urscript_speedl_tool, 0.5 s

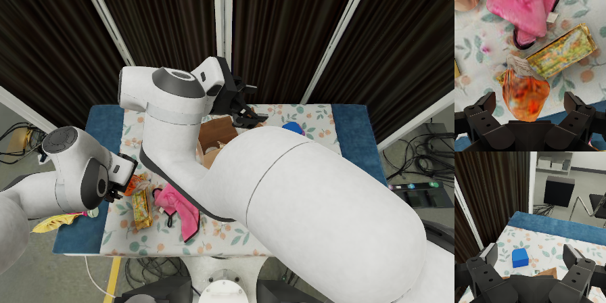R 72 528 355, 83 51 23, 27 -1 -96, 80. L -344 769 215, 1 100 0, -28 0 -96, 85. Camera 880, -1 92 39, 100 1 0

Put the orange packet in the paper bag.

speedl(in_tool([0.164, 0.003, 0.019, 0.00, -1.20, 0.00]), a=5) # right
rq_move(14) # right
speedl(in_tool([0.000, 0.000, 0.048, 0.00, 0.00, 0.00]), a=5) # left
rq_move(12) # left
